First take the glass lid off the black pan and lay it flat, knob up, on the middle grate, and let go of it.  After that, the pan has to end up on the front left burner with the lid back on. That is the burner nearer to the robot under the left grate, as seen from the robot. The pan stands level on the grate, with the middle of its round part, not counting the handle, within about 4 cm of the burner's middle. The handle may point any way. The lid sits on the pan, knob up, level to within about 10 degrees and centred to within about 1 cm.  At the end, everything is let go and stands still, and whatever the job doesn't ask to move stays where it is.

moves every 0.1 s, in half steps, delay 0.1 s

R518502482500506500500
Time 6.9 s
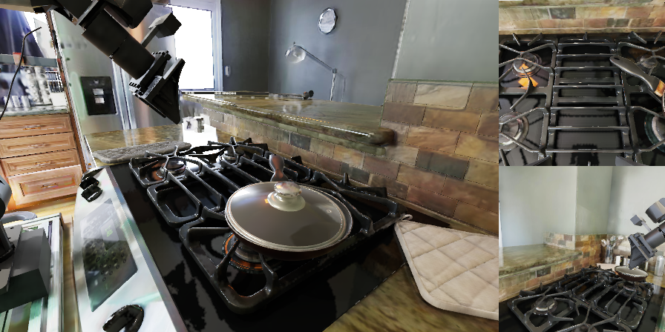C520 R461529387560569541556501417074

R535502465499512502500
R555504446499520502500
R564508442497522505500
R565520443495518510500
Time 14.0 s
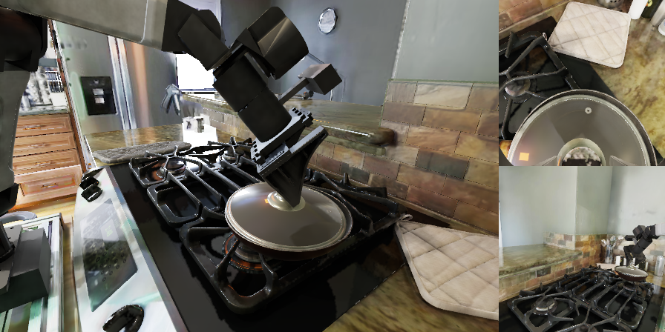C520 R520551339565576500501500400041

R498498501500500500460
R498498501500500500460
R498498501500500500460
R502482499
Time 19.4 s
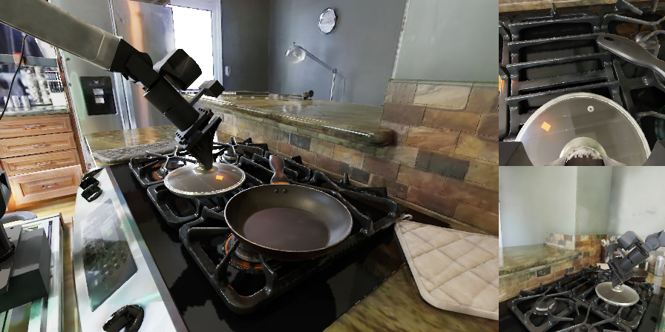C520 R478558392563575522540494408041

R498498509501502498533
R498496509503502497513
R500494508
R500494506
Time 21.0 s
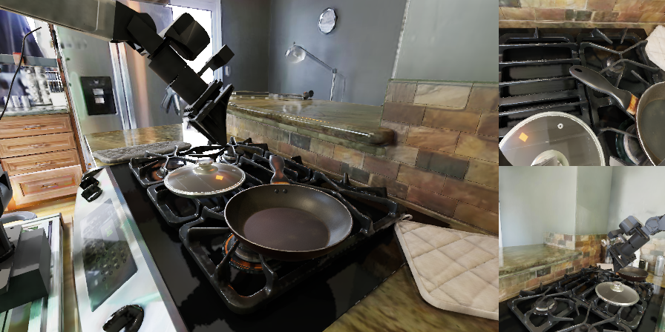C520 R489544381568573512540478411039

R538502437466488499500
R534496446470490498507
R535494454474490497500
R535494454477492499500
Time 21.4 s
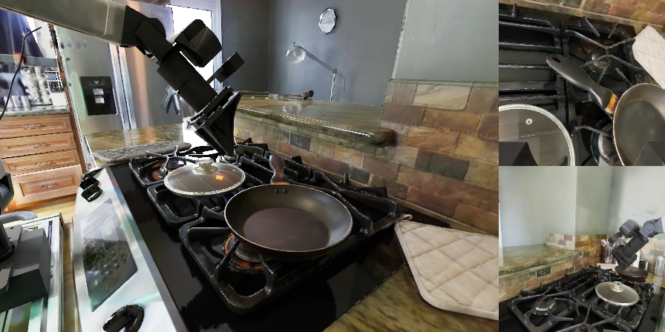C520 R493545374568573505544466417037

R535494454479494498500
R532490461482494497500
R531488470484494496500
R530488474486494496500
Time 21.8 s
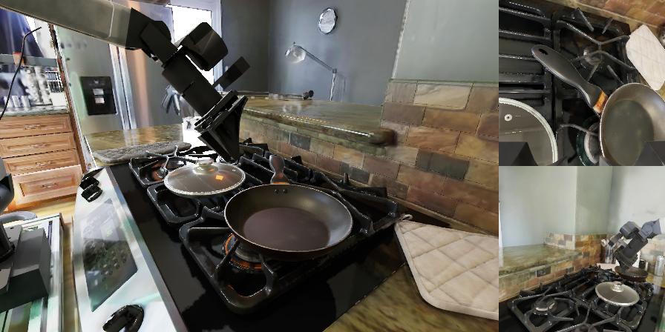C520 R495547368567574501546459421037

R530488474488496495500
R532488474488496495500
R532488474491496497500
R527488479493496496500
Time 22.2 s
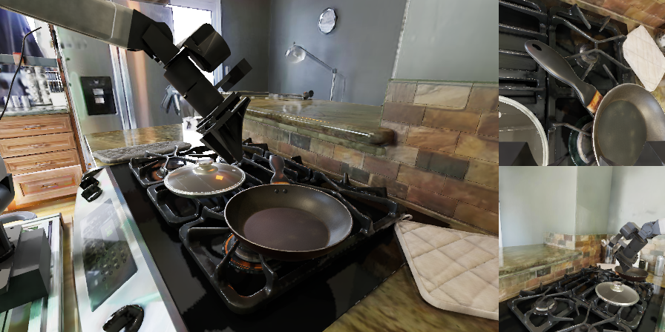C520 R497547366568574499547456423037

R523486485494498495500
R520486490497498497500
R519486492
R519486492
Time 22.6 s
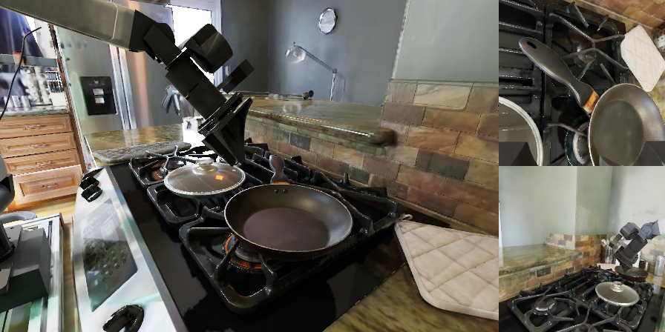C520 R498547365568573498547455424037

R519486492
R514490492
R506496492
R501502496
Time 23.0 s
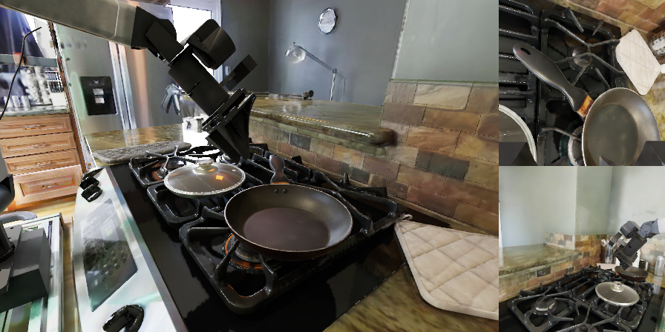C520 R500545364569572498546454424037

R498504501
R498504501
hold
hold
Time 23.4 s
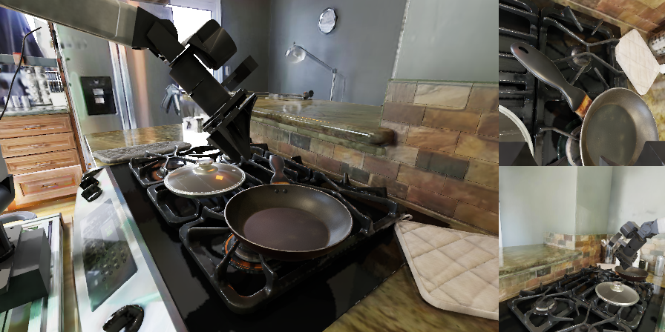C520 R500545364569573497546453425037

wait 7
R505518496497500503500
R512536490495500506500
R520552484493502510500
R523560481493504510500
R521540487495502506500
R521528494497502503500
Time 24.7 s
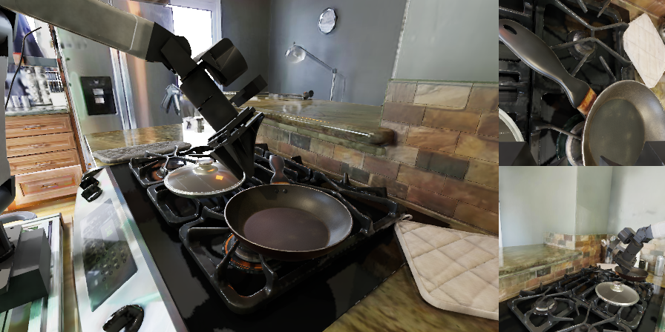C520 R502556360562578493549454426037

R524520495496502501500
R522516498
R517522493496504501500
R514520492
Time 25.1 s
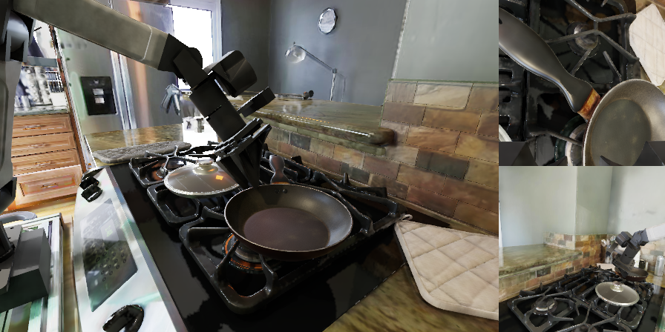C520 R504559360560579491549455426037

R517516493496504499500
R517510493
R517508493495504497500
R516510491495504497500
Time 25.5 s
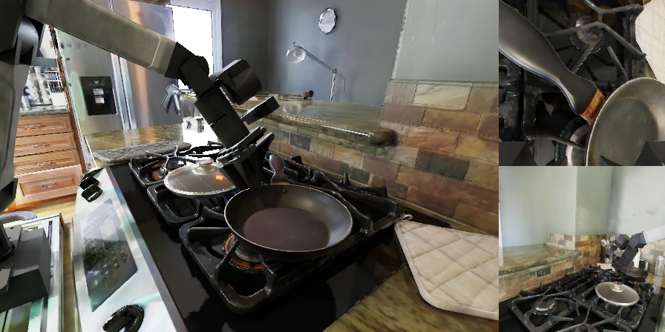C520 R505562359558581490550455426037

R516512491496504499500
R514510490496504499500
R512504490495504497500
R508500493495504497500
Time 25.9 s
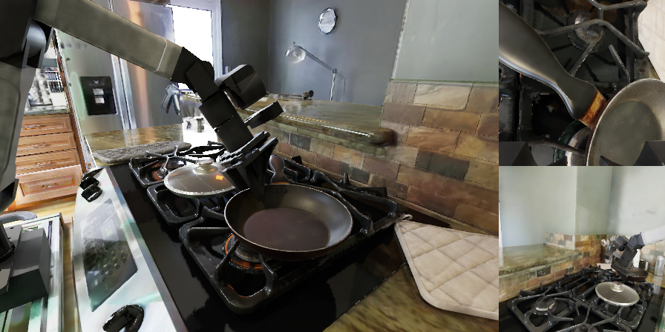C520 R506564358557581489550456425037

R507498494496502495500
R505498494497502497500
R505500494495502497500
R505500494495502497500
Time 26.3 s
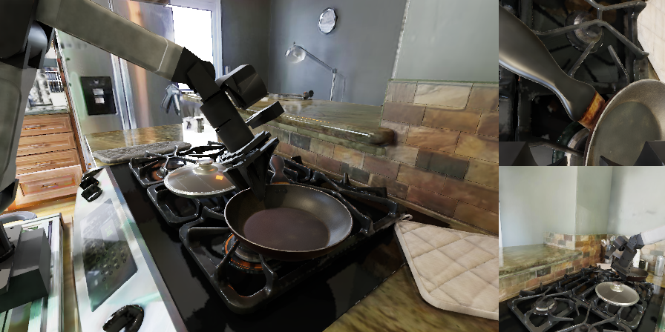C520 R506564358557581489549455425037

R503500495
hold
hold
hold
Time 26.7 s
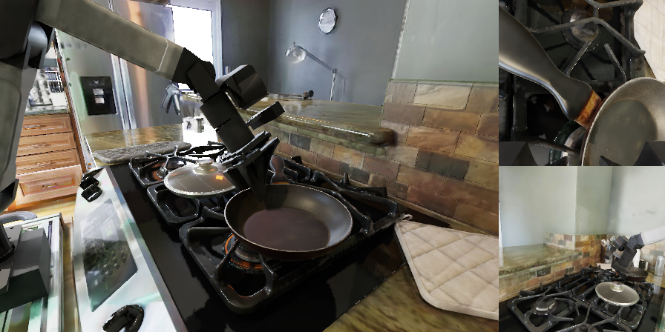C520 R507564357558581487548453426037

R503502503
hold
R499504502
hold
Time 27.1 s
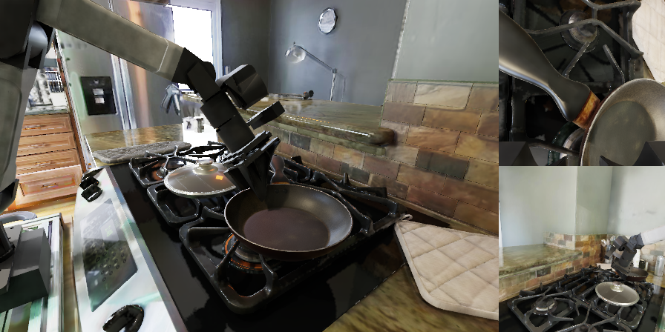C520 R507564357558580487548453426037

hold
hold
R496502501
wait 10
R500500500500500500463
R500500500500500500463
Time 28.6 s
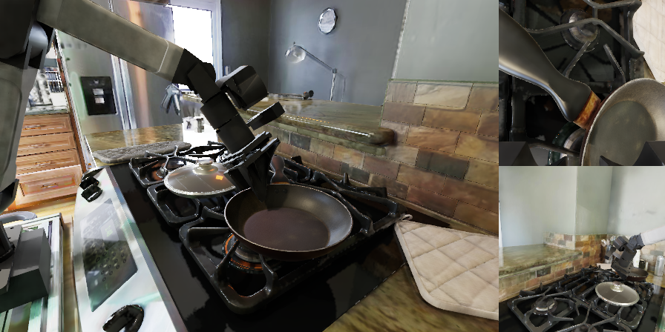C520 R507564357558580487548453426023

R500500500500500500476
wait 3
R494474502502494499497
R487450504502490499497
R475408507502478499497
